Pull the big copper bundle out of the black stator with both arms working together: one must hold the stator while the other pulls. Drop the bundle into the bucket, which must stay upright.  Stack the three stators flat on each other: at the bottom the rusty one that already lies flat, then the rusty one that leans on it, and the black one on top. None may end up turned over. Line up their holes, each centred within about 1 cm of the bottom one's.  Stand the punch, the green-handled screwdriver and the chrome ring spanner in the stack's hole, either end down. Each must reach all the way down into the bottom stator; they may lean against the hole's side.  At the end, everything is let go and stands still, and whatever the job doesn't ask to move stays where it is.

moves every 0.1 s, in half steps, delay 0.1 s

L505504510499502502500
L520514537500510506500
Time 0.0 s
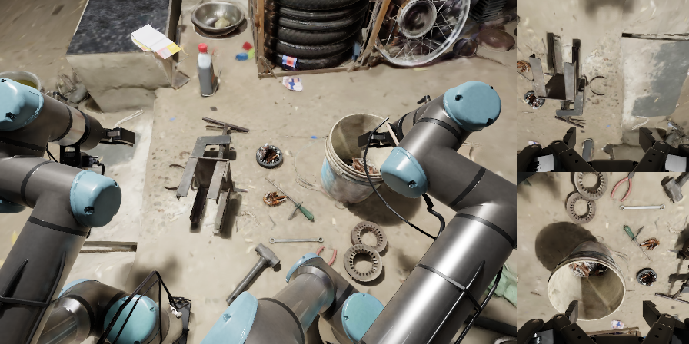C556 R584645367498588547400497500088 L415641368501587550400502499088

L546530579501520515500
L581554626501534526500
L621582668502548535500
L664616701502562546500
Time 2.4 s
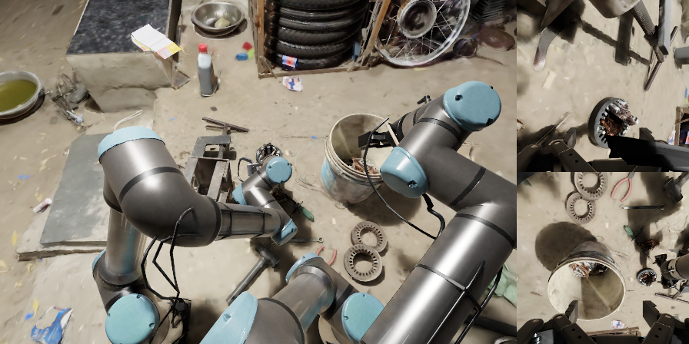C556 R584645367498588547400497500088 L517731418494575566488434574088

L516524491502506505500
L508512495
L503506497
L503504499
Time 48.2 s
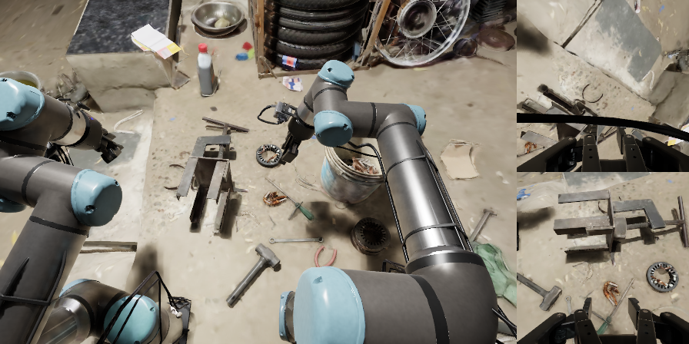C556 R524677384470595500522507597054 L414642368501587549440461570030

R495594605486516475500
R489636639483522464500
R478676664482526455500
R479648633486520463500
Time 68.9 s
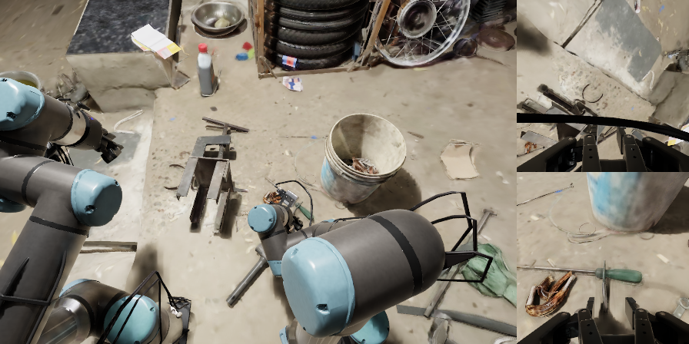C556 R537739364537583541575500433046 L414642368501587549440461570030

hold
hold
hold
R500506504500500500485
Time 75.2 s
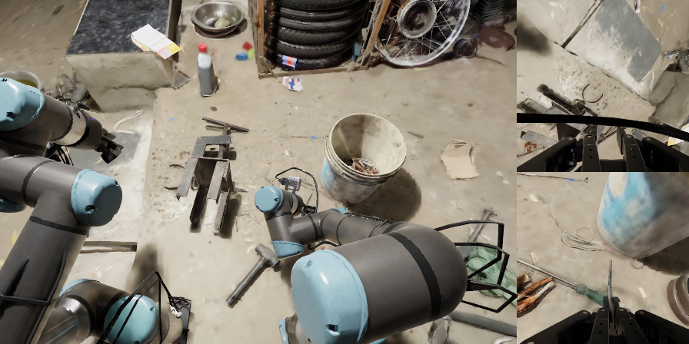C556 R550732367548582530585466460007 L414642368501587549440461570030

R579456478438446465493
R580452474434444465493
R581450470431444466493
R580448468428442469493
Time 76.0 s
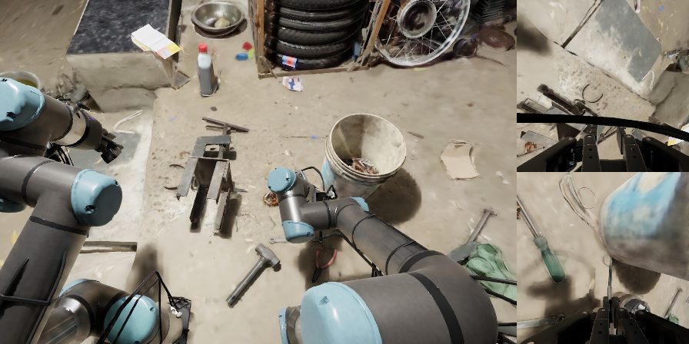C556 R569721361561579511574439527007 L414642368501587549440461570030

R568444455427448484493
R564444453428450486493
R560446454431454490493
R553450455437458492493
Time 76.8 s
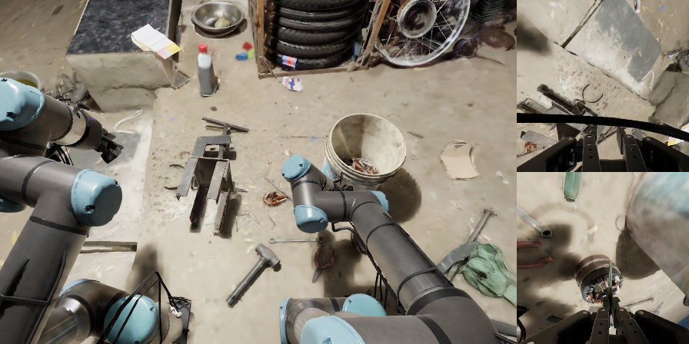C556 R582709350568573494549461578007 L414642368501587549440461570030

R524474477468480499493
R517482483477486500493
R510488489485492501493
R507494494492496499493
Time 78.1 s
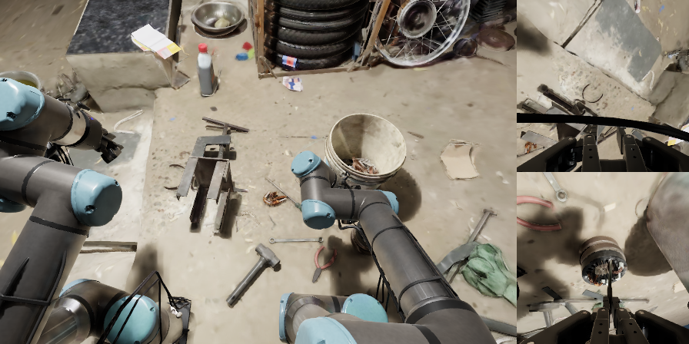C556 R591706346570570486536482592007 L414642368501587549440461570030

R601524486467482503493
R594522483470484502493
R574518485476488502493
R550512486483492500493
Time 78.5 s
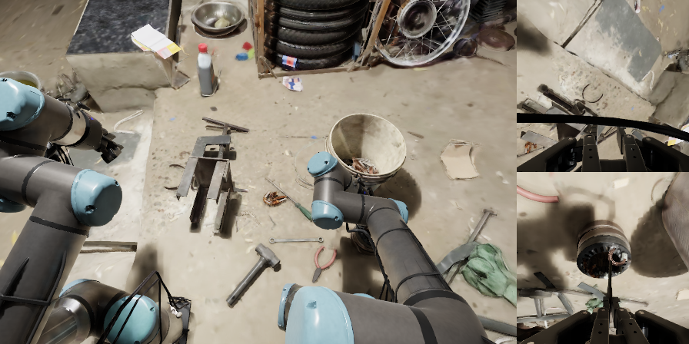C556 R603708345570569483529494595007 L414642368501587549440461570030

R529508491489494500493
R515506495494498500493
R508504496
R503504497
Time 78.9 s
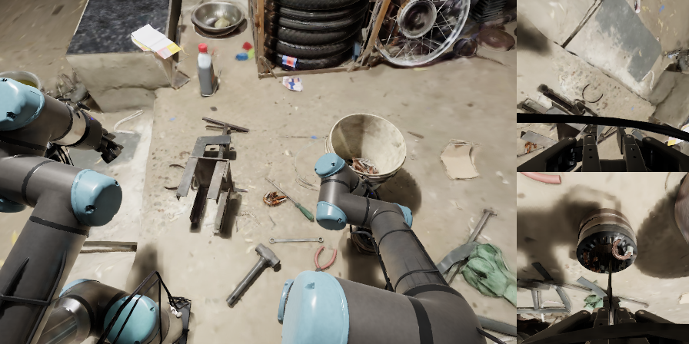C556 R607709344571568481527499596007 L414642368501587549440461570030

hold
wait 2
R500514500
R500526500
R500536500
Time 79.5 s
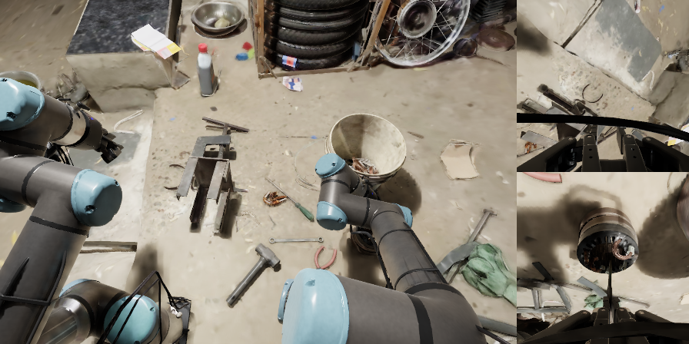C556 R608710344571568480527500596007 L414642368501587549440461570030

R500542500
R500546500
R500548500
R499546502
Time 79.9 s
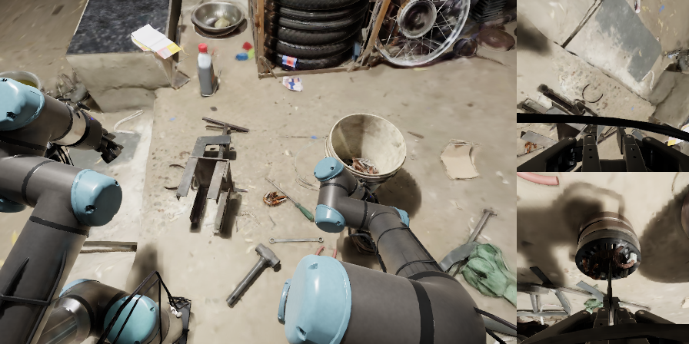C556 R608715344571568480527500596007 L414642368501587549440461570030

R499540502
R499536502
R500534500
R500532500
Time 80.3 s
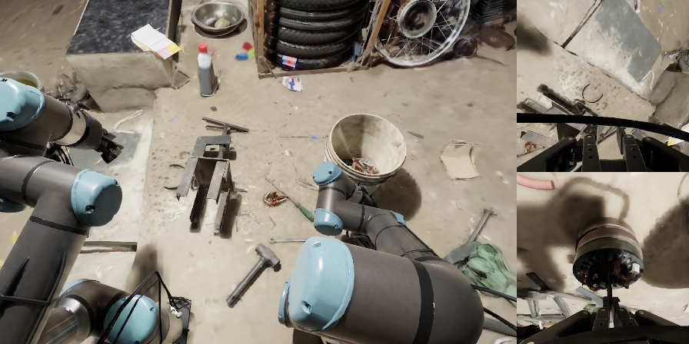C556 R608720344570568480527500596007 L414642368501587549440461570030

R500530500
R500528500
R500526500
R500524500
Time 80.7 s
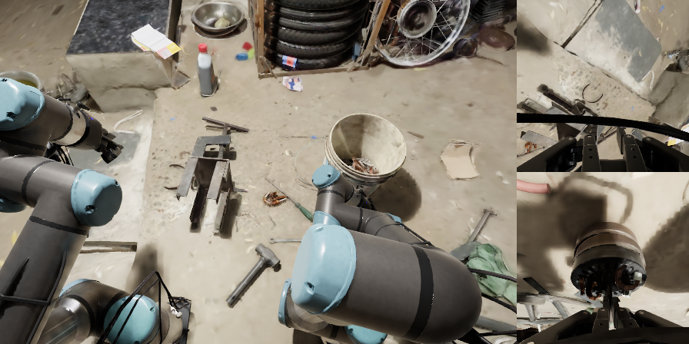C556 R608724344571568480527500596007 L414642368501587549440461570030

R499522502
R499518502
R499516502
R500514500
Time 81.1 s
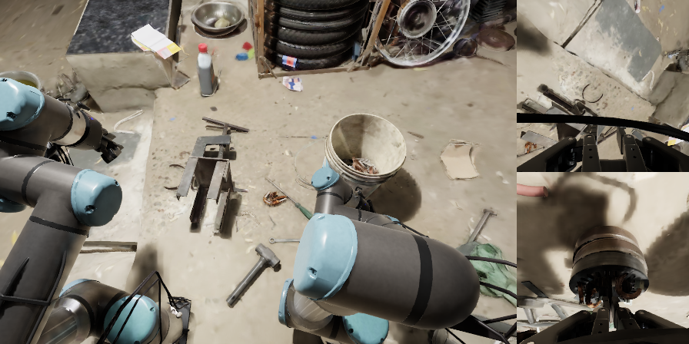C556 R608726344571568480527500596007 L414642368501587549440461570030

R500514500
R500512500
R500512500
R499510502
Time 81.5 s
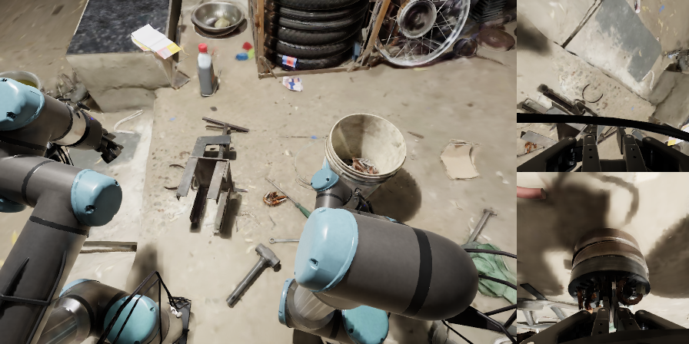C556 R608728344571568480527500596007 L414642368501587549440461570030

R499510502
R499508502
R500508500
R500508500
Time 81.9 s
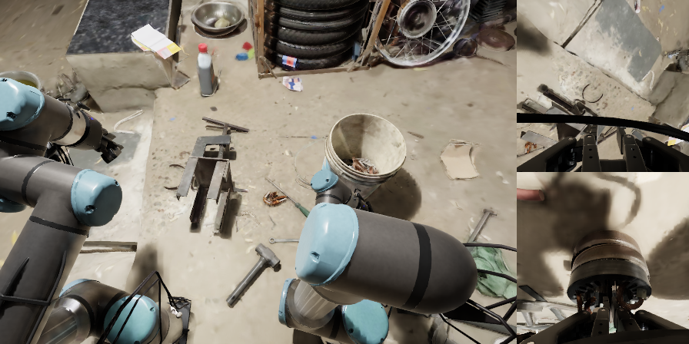C556 R608729344571568480527500596007 L414642368501587549440461570030

R500508500
R500508500
R499508502
R499508502
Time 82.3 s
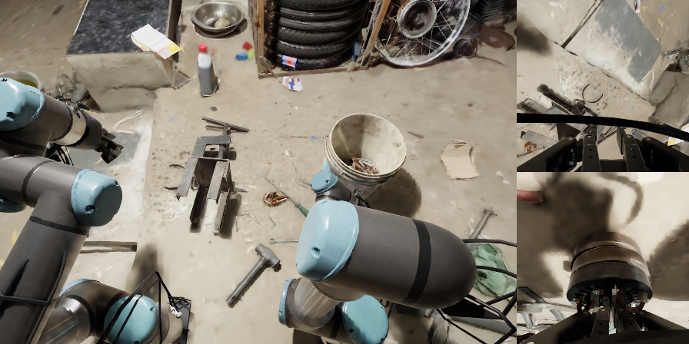C556 R608730344571568480527500596007 L414642368501587549440461570030

R499508502
R500506500
R500504500
hold
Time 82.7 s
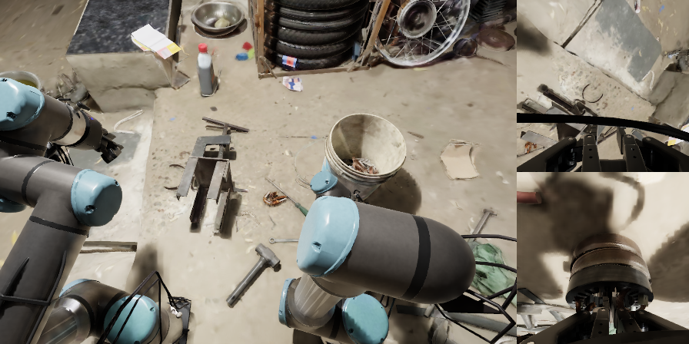C556 R608731344571568480527500596007 L414642368501587549440461570030

hold
hold
hold
R499500502500500500514
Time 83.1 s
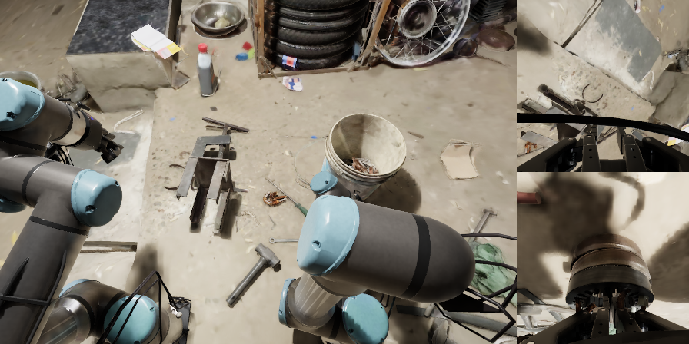C556 R608731344571568480527500596007 L414642368501587549440461570030

R499500502500500500510
R493488502500500500510
R488478504500500500510
R483468506
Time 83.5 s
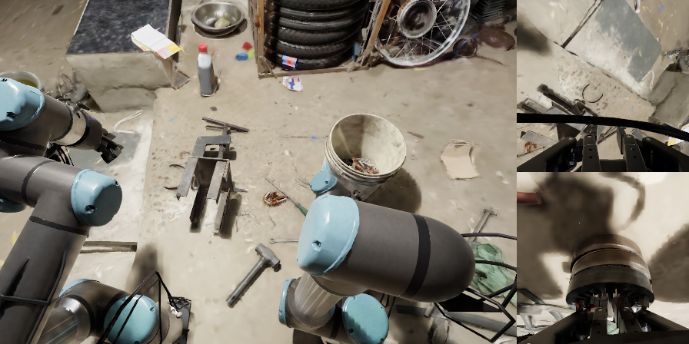C556 R608731344570568480527500596016 L414642368501587549440461570030

R478460509
R478458509
R476456508
R480454508
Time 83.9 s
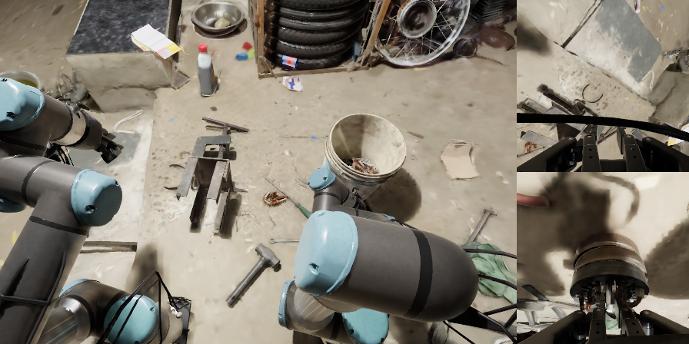C556 R606728344570568480527501596017 L414642368501587549440461570030

R485452507
R487450506
R490450505
R492450504
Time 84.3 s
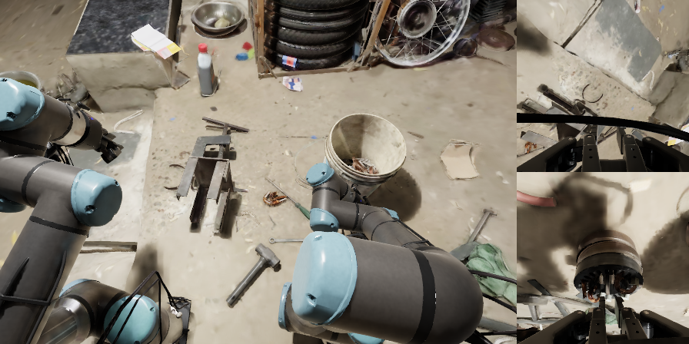C556 R603722345571568480527501596017 L414642368501587549440461570030

R492450504
R495462502
R495474502
R497484503
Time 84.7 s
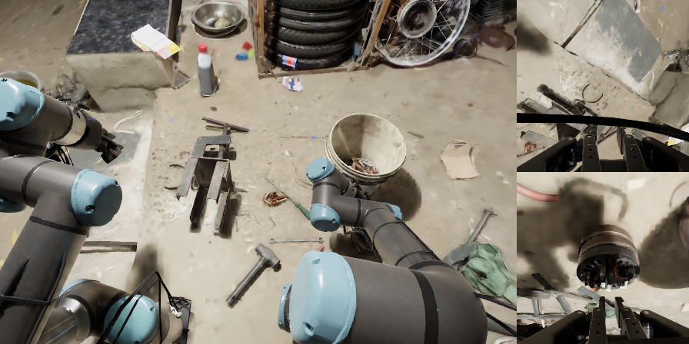C556 R603716345571568480527500596017 L414642368501587549440461570030

R497492503
R497494501
R497496501
hold
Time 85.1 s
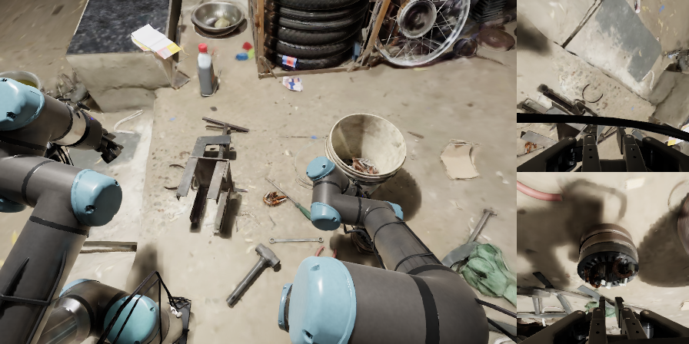C556 R603715345571568480527501596017 L414642368501587549440461570030

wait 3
R493504502500498504500
R472522500501496513500
R443546498503492527500
R405572497506486543500
R368594494507482556500
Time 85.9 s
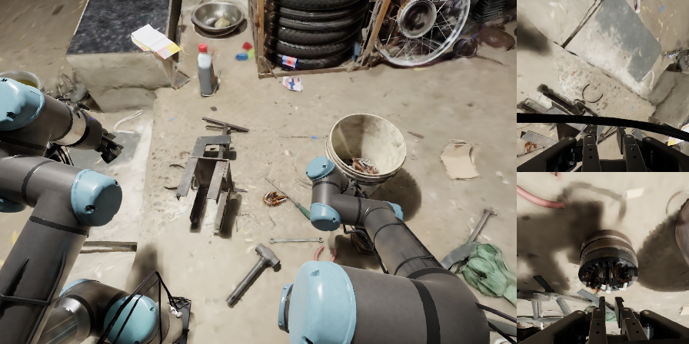C556 R599717346567572482525501597017 L414642368501587549440461570030

R334606492509476569500
R309608491508472576500
R293600488509470580500
R292586487510470578500
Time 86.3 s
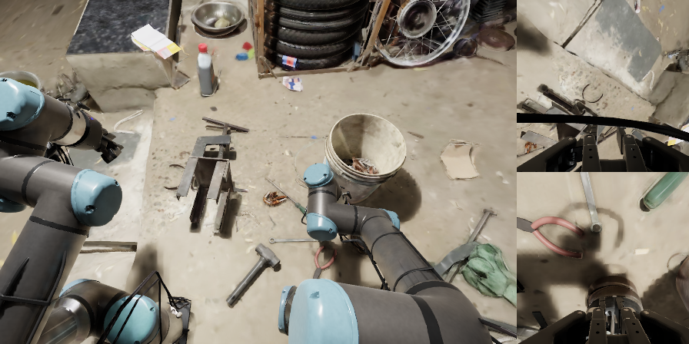C556 R581729345547588489516503599017 L414642368501587549440461570030

R303568485510470572500
R328548486509474561500
R368532488509480546500
R414520492506486530500
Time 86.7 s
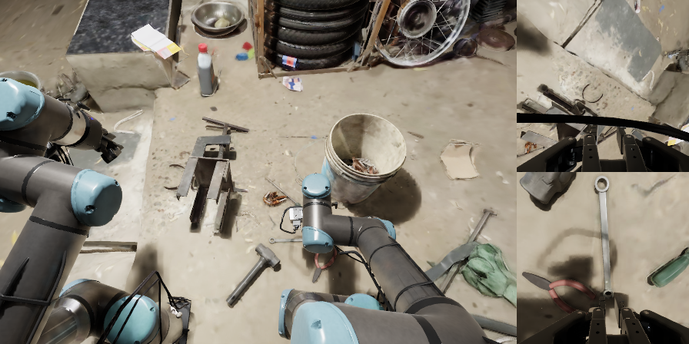C556 R557738344520598497503502600017 L414642368501587549440461570030

R449512494504492518500
R474506495501496509500
R489504496
R495502496
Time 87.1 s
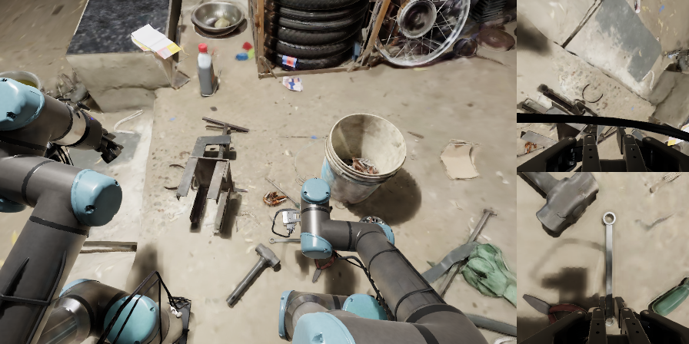C556 R549739343510600500499500600017 L414642368501587549440461570030

R499502497
R499502497
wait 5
R501508498500500500539
R500514500500500500539
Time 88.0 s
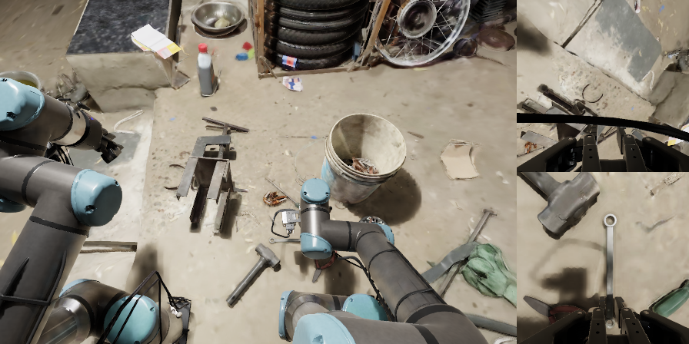C556 R549739343509600500498500600017 L414642368501587549440461570030

R502518501500500500539
R502522501500500500539
R502522501500500500526
R502520501500500500510
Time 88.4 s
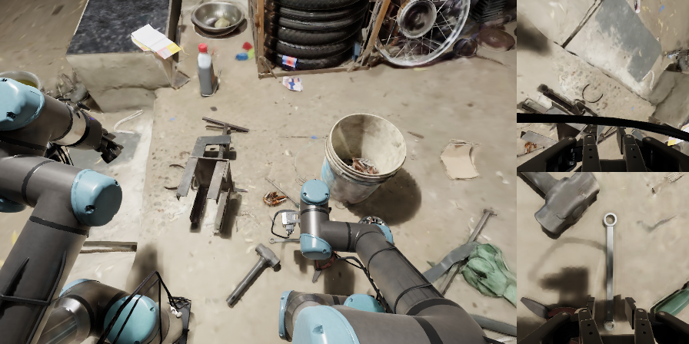C556 R549741343509600500498501600051 L414642368501587549440461570030

R502518501
R502516501
R500514500
R500514500
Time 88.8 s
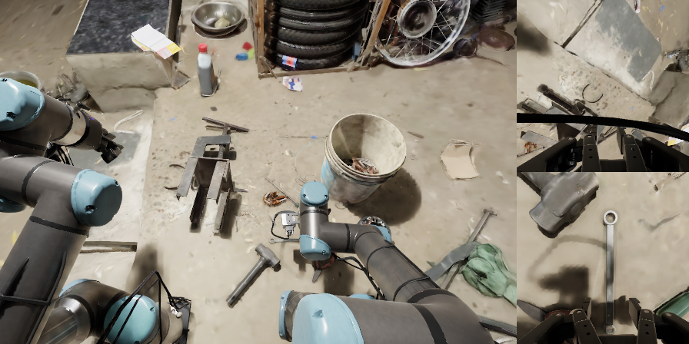C556 R549743343509600500498501600056 L414642368501587549440461570030

R500512500
R500510500
R500510500
R500510500
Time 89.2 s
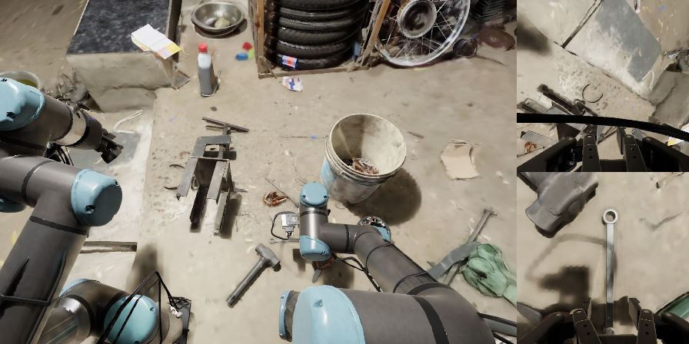C556 R549745343509600500498501600056 L414642368501587549440461570030

R500510500
R500510500
R500508500
R500508500
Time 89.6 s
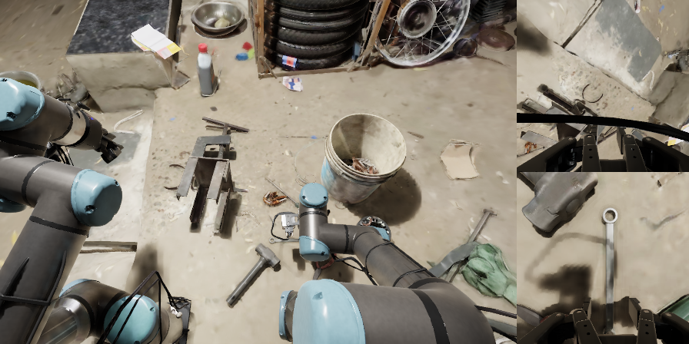C556 R549746343509600500498501600056 L414642368501587549440461570030

R500508500
R500508500
R500510500
R500508500
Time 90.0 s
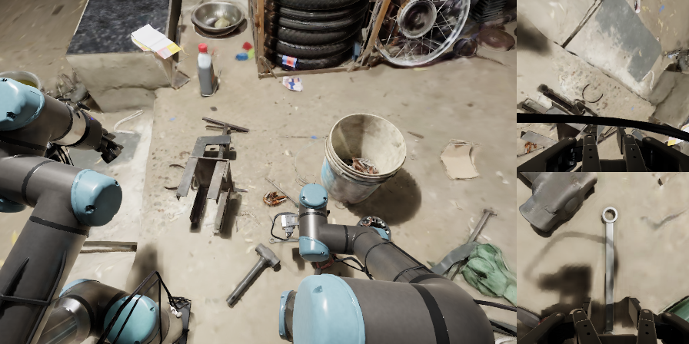C556 R549747343509600500498501600056 L414642368501587549440461570030

R500506500
hold
hold
hold
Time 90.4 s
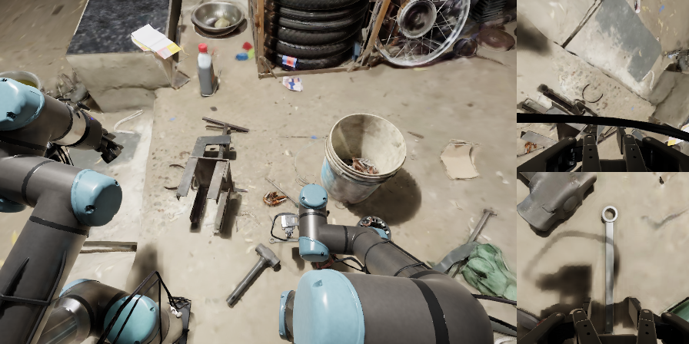C556 R549748343509600500498501600056 L414642368501587549440461570030

R500500500500500500460
R500498500500500500460
R500498500500500500460
hold
